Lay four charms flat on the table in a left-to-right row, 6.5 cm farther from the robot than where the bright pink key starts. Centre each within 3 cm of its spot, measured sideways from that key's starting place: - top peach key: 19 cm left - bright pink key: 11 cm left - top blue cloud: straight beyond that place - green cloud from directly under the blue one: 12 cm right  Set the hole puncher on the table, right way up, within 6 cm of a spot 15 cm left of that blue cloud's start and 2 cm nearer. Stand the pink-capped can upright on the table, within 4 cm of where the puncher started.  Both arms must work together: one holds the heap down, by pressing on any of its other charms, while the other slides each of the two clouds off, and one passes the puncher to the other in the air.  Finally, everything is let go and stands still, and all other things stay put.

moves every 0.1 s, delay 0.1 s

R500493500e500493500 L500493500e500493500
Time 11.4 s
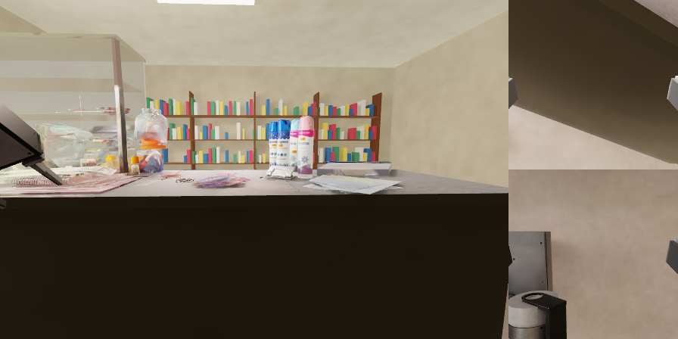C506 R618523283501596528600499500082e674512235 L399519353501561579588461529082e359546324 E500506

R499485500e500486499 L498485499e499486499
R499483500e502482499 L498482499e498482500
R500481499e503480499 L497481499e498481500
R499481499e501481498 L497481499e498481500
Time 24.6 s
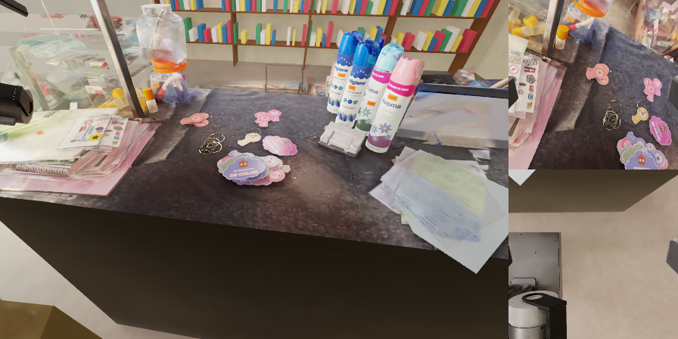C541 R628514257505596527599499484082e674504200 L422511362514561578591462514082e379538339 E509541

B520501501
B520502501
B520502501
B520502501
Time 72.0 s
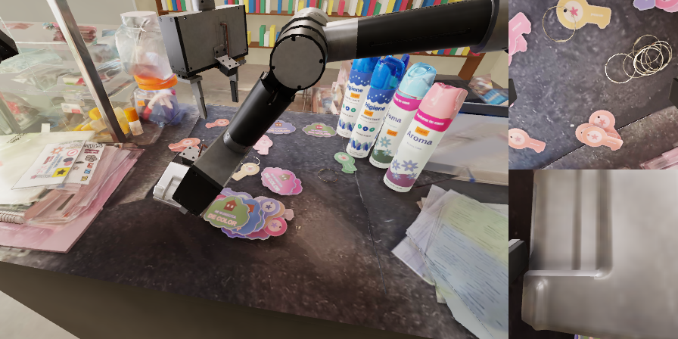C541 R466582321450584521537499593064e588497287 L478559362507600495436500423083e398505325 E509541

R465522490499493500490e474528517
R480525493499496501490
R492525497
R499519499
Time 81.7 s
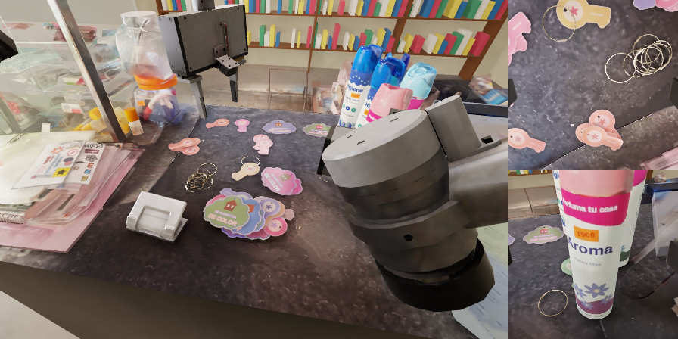C541 R548555330537531588592501461082e582470250 L478559362507600495436500423083e398505325 E509541

hold
hold
hold
hold
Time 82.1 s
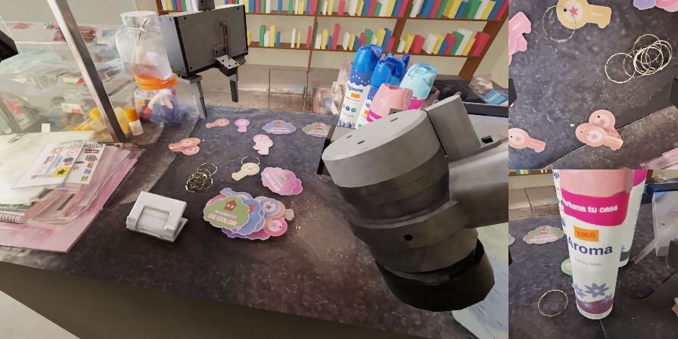C541 R548555330537531588592501461082e582470250 L478559362507600495436500423083e398505325 E509541

done
